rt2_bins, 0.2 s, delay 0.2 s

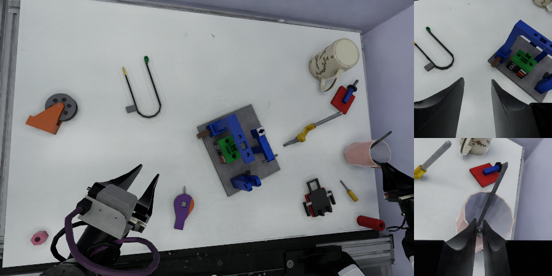R 286 -460 144, 96 20 -19, 25 -91 32, 7. L 285 203 250, 85 -48 -20, -45 -87 19, 32. Camera 297 199 700, 12 -23 -97, -2 -97 23

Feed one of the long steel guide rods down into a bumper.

0 123 131 141 130 128 128 255 128 128 128 128 128 128 154
